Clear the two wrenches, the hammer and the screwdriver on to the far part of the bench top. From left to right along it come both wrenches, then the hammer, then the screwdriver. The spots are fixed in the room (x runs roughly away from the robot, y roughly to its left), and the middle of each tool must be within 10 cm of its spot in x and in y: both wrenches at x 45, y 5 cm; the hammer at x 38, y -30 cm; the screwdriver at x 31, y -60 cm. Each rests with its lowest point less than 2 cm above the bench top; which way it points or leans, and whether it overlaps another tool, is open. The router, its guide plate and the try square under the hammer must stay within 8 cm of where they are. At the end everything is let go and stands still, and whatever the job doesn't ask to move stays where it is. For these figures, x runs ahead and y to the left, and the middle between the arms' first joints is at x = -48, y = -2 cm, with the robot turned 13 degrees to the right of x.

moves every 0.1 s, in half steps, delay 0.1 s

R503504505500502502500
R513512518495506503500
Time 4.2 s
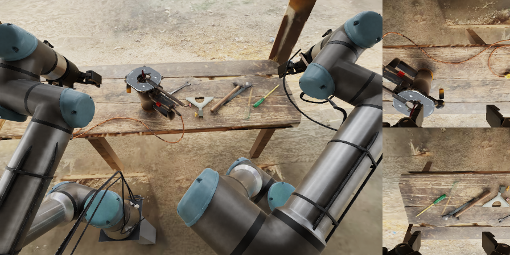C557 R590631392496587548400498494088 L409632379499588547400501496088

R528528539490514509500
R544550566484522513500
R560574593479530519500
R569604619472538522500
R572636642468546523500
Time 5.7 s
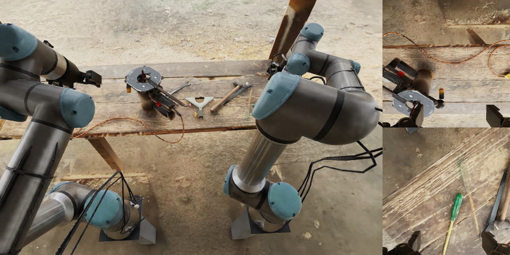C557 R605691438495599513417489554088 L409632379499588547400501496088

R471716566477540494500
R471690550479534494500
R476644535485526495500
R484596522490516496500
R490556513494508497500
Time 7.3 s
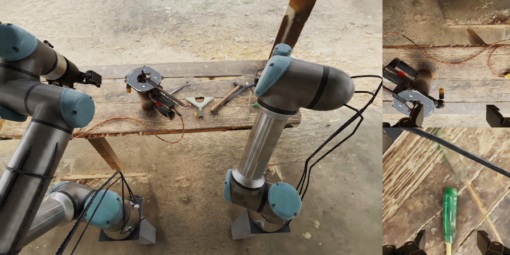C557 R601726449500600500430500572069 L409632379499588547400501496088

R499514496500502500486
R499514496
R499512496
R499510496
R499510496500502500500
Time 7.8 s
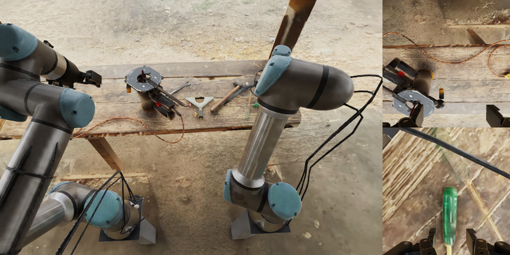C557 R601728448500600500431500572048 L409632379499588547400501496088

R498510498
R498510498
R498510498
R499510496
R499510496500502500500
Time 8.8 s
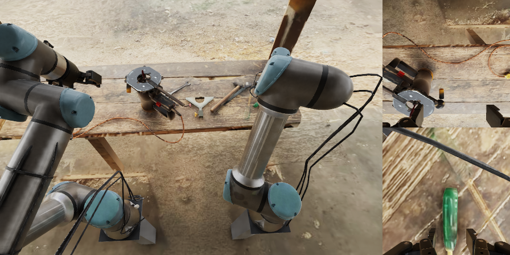C557 R601731448500600501432500573048 L409632379499588547400501496088

R500504498
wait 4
R498500498498502500460
R498500498498502500460
R500500498498502500460
hold
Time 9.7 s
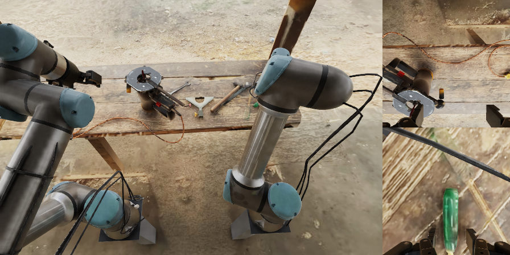C557 R601731448500600500432500574042 L409632379499588547400501496088

R500498502500500500464
R500496502500500500478
R496474510502500500478
R493452515502500500478
R492430521
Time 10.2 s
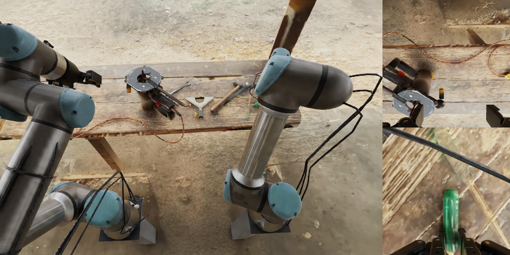C557 R600731448500600499433501574022 L409632379499588547400501496088

R489412527
R492426521
R493446515
R496466510
R497480508
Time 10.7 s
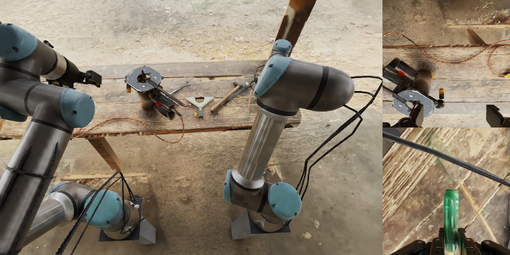C557 R600722450500600500433500574022 L409632379499588547400501496088

R497486506
R499490504
R499490504
R499492504
R499492504
R499492504
R499492504
R499492504
R499492504
R500494502
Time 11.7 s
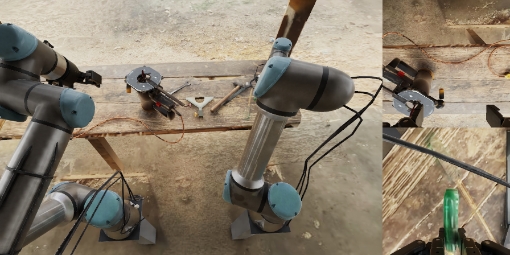C557 R599720451500600500433500574022 L409632379499588547400501496088

hold
hold
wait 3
R499502506
R497500528498502500490
R494498560498508500490
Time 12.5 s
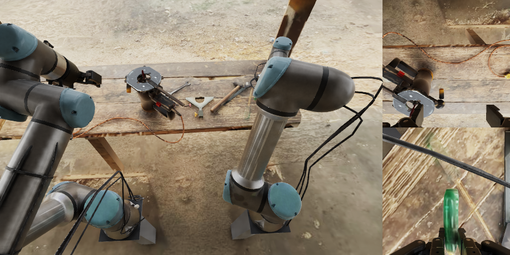C557 R599719451500600501433500574022 L409632379499588547400501496088

R488500597498512500490
R482500633498518500490
R471502663500522500490
R459506684500526500490
R447512696500528500490
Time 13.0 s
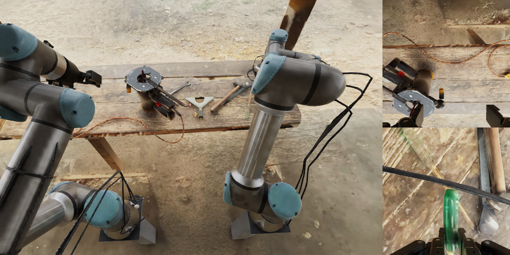C557 R597718467500600500438500578022 L409632379499588547400501496088

R433520698500530500490
R422526692500532502490
R412532676498532502490
R407536657498530502490
R407540633498528500490
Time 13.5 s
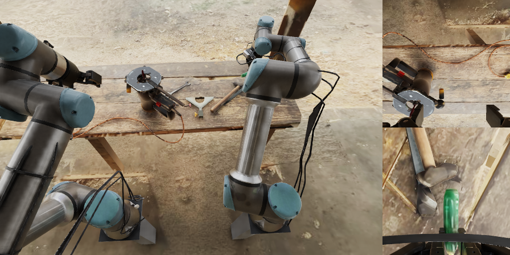C557 R587720496500600501451500587022 L409632379499588547400501496088

R413540607498524500490
R425536583500520500490
R444530558500516500490
R464522535500510500490
R479516519
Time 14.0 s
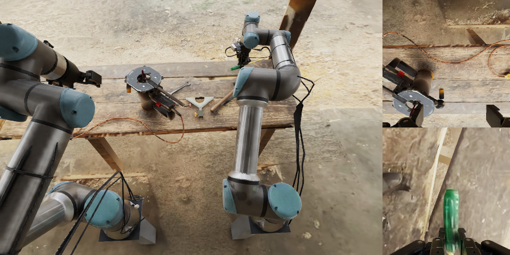C557 R575725512500600500462500592022 L409632379499588547400501496088

R488512508
R495508503
R498508502
R498508500
R500508500
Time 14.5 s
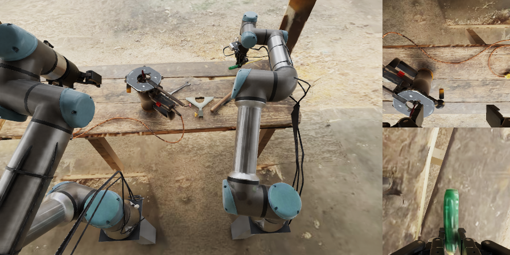C557 R574726514500600501464499593022 L409632379499588547400501496088

R500508500
R500506500
R500506498
R500506498
R500506498
R500506498
R500506498
R500506498
R500506500
R500506500
R500504500
R500504500
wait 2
R500506500
R500510500
R500512500
R500512500
R500514500
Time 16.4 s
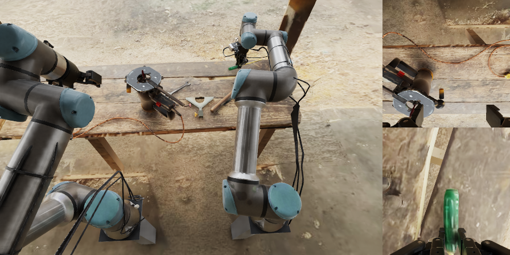C557 R573727514500600500464500593022 L409632379499588547400501496088

R500512500
R500512500
R500510500
R500510500
R500510498
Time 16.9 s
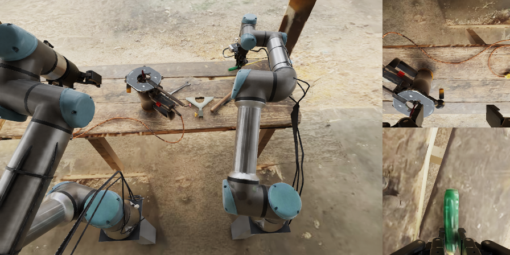C557 R573729514500600500464500593022 L409632379499588547400501496088

R500510498
R500510498
R500508500
R500508500
R500508500
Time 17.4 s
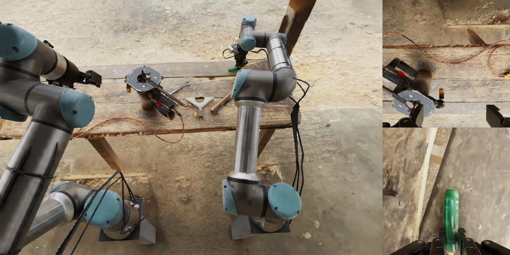C557 R573730514500600500464500593022 L409632379499588547400501496088

R500510500
R500508500
R500506500
R500504500
hold
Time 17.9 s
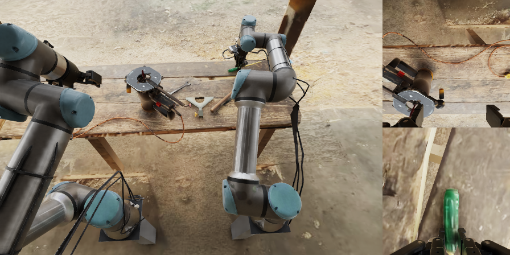C557 R573731514500600500464500593022 L409632379499588547400501496088

hold
hold
R500500500500500500528
R500498500500500500528
R505458483500500500528
R510420465500500500529
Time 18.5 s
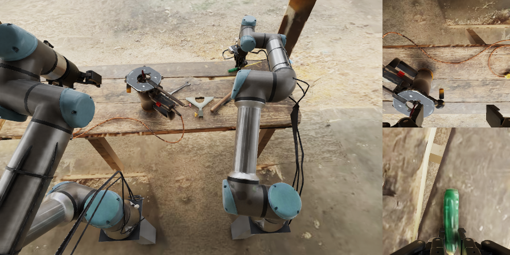C557 R573731514500600500464500593024 L409632379499588547400501496088

R510420465500500500523
R509430473500500500509
R505456483
R504474490
R503484494
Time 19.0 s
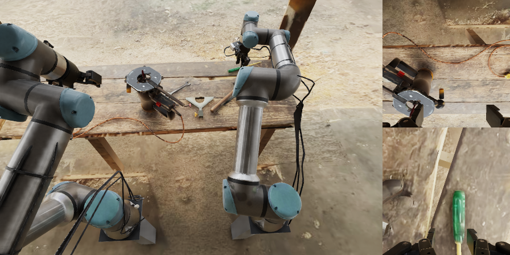C557 R574723510500600500464500593050 L409632379499588547400501496088

R502488498
R502492498
R502492500
R502492500
R502492500
R502492500
R502492500
R502492500
R500492500
R500496500
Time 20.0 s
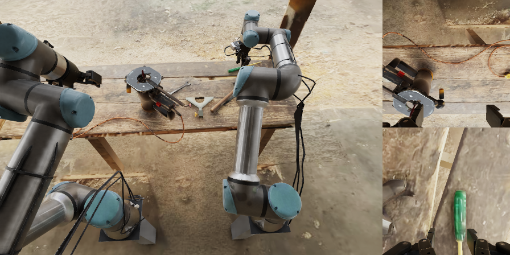C557 R575722510500600500464500593050 L409632379499588547400501496088

hold
hold
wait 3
R497502495
R490500486500494500500
R481498470500488500500
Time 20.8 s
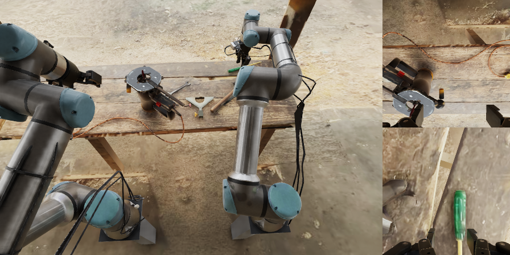C557 R575721509500600500464500593050 L409632379499588547400501496088

R470494450500482500500
R458492426500476500500
R448492400500470500500
R439494376500464500500
R435496355500460500500
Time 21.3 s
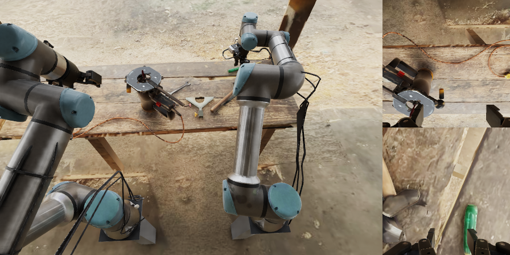C557 R570721501500600500455500589050 L409632379499588547400501496088

R434500337500458500500
R434504325500458500500
R439506320500460500500
R444510322500462500500
R452512336500466500500
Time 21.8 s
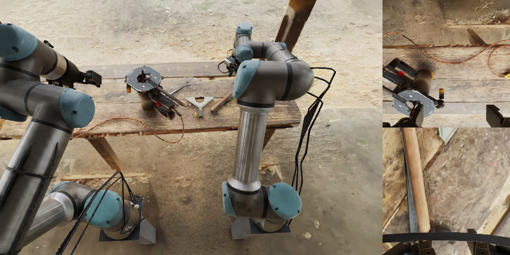C557 R560721477500600499437500578050 L409632379499588547400501496088

R460512360502472500500
R471510394502480500500
R481506430500488500500
R488504460500492500500
R493502479
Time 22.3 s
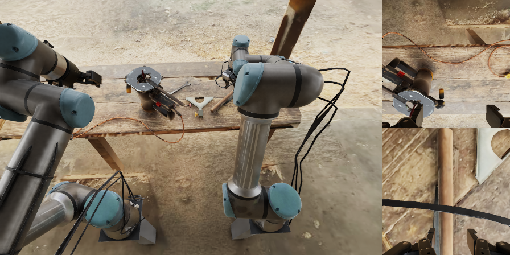C557 R555722458500600500427500569050 L409632379499588547400501496088

R495500491
R499500496
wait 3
R500504500
R500510500
R500514500
R500518500
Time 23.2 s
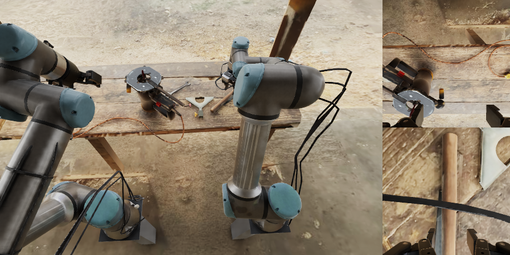C557 R554723456500600500426500567050 L409632379499588547400501496088

R500522500
R500522500
R500522500
R500520498
R500518498
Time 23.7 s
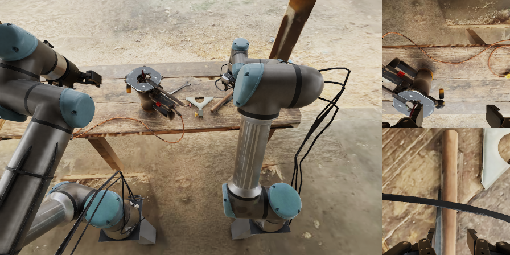C557 R554725456500600500426500567050 L409632379499588547400501496088

R500516498
R500516498
R500514500
R500514500
R500514500
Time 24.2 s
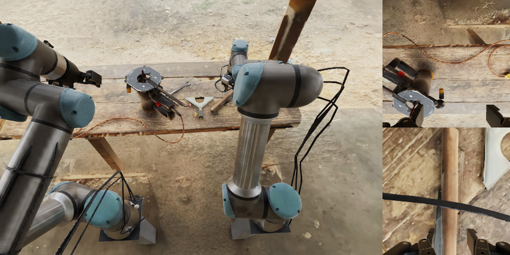C557 R554726456500600500426500567050 L409632379499588547400501496088

R500514498
R500514498
R500514498
R500514498
R500514500
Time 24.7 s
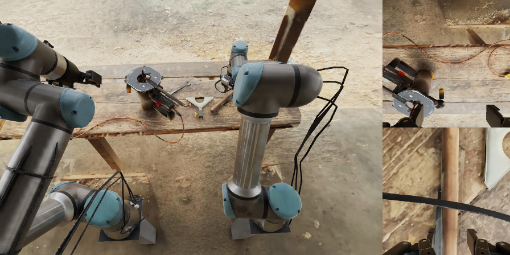C557 R554728456500600500426500567050 L409632379499588547400501496088

R500514500
R500512500
R500510500
R500508498
R500506498
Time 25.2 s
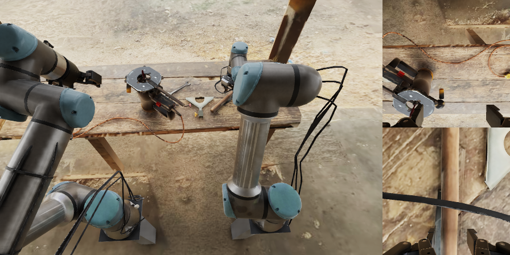C557 R554729456500600500426500567050 L409632379499588547400501496088

R500506498
hold
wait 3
R500500500500502500460
R500500500500502500460
R500498500500502500460
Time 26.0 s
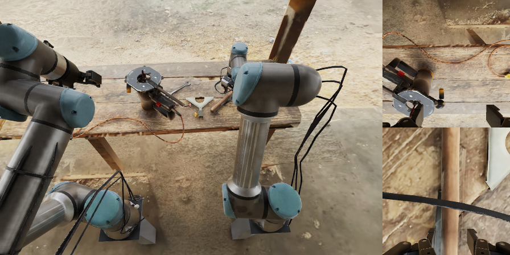C557 R554730456500600500426500568050 L409632379499588547400501496088

hold
R500500500500500500461
R500500500500500500475
R497476506500500500476
R492454511500500500476
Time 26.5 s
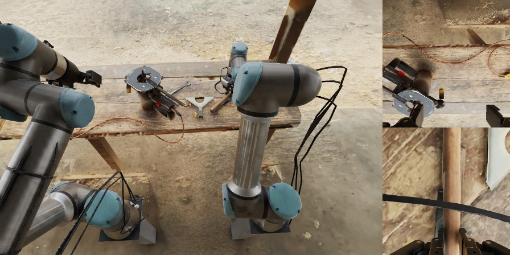C557 R554730456500600500427500568024 L409632379499588547400501496088

R489432516500500500476
R486410524
R489424520
R491444517
R494464511
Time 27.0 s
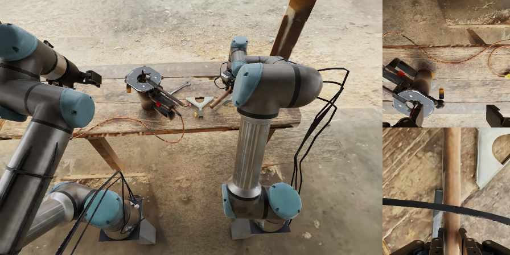C557 R553722457500600499427500568024 L409632379499588547400501496088

R497478508
R497484506
R497488504
R497490504
R498492502
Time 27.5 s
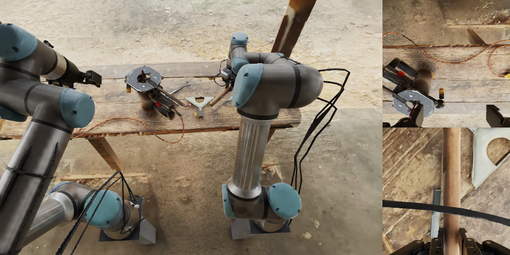C557 R553719458500600499427500568024 L409632379499588547400501496088

R500494502
R500494502
R500494502
R496494510502502500490
R491494531502506500490
R480492561502514500490
R464496595502522500490
R448500627504530501490
R432504653504536501490
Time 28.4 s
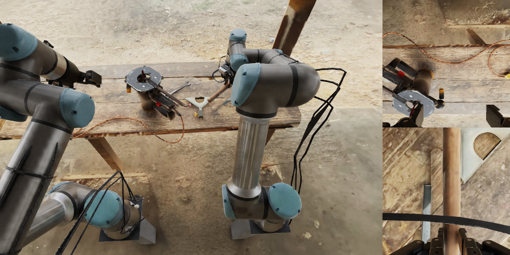C557 R551717465500600501430499572024 L409632379499588547400501496088

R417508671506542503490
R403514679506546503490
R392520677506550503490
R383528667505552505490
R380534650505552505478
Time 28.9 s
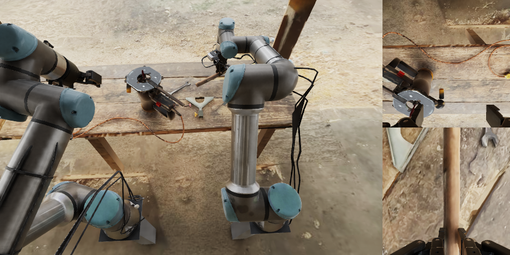C557 R538718490499600504448496585019 L409632379499588547400501496088

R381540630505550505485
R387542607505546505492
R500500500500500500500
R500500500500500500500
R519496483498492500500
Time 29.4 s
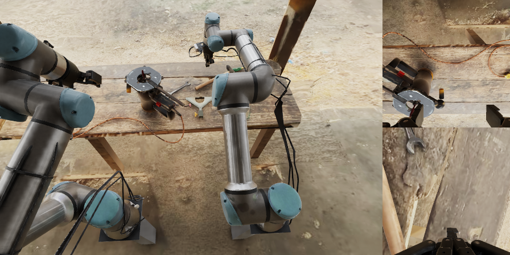C557 R524721508499600507467493594000 L409632379499588547400501496088

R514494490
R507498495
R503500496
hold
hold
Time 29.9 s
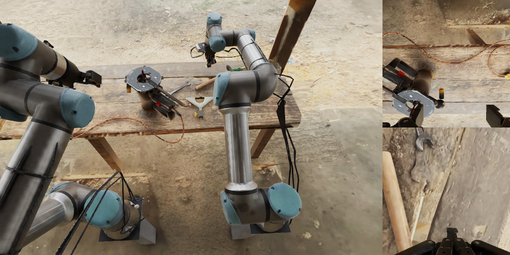C557 R526720506498600507464493593000 L409632379499588547400501496088

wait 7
R517500485498492498500
R552500444492476497500
R586500399488458496500
R594500384487454496500
R575500403490464496500
R550500433492476497500
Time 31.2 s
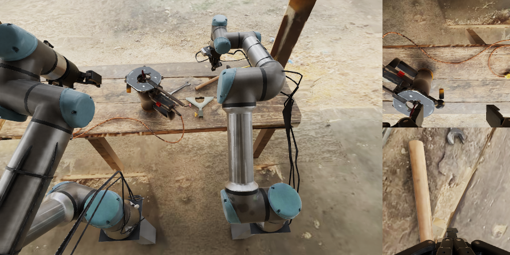C557 R534720497499600502452498588000 L409632379499588547400501496088

R529500462496488497500
R515500482498494500500
R507500493
R503500496
hold
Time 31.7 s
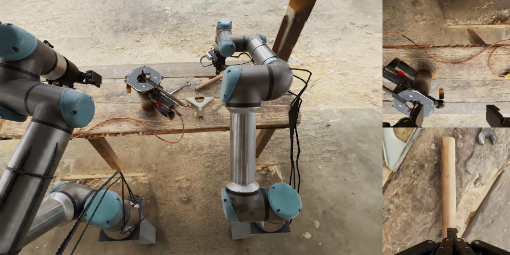C557 R539721490500600500445500584000 L409632379499588547400501496088

hold
hold
hold
R500498502500500500540
R500498502500500500540
R500498502500500500540
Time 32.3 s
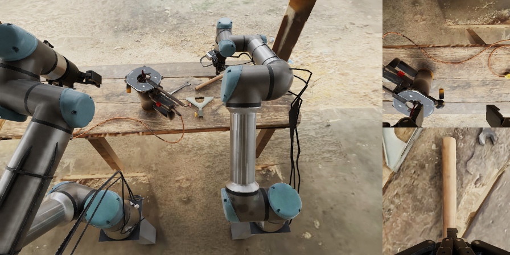C557 R539721490500600500445500584000 L409632379499588547400501496088

R500498502500500500540
R500506500500500500538
R500516500500500500524
R500524498500498500510
R500530498500498500510
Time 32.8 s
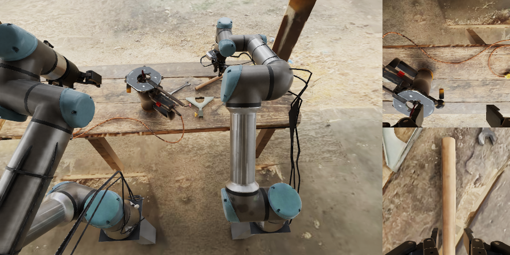C557 R538720490500600500445500584044 L409632379499588547400501496088

R501534496
R501534496
R501530496
R501528496
R501526496
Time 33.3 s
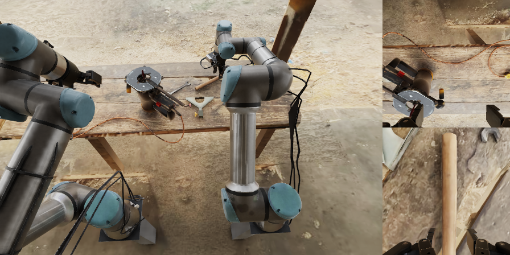C557 R538724490500600500445499583050 L409632379499588547400501496088

R501526496
R501524496
R501524496
R501522496
R501520496
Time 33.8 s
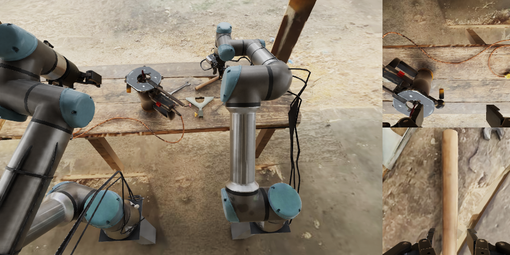C557 R539726490500600500444499583050 L409632379499588547400501496088

R501518496
R501518496
R501518496
R501518496
R501518496
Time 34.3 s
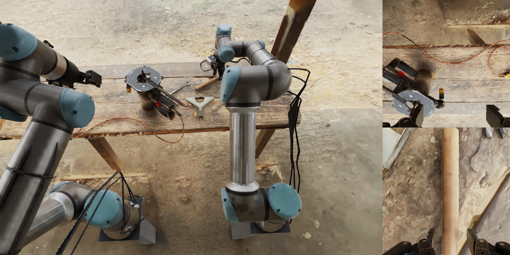C557 R539728490500600500444499583050 L409632379499588547400501496088

R501516496
R501516496
R501516496
R501516496
R499518496
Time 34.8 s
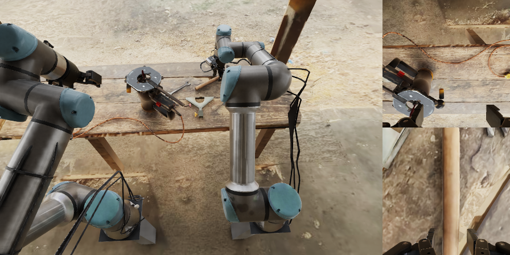C557 R539729490500600500444499583050 L409632379499588547400501496088

R500516498
R500514498
R500512498
R500510498
R500508498
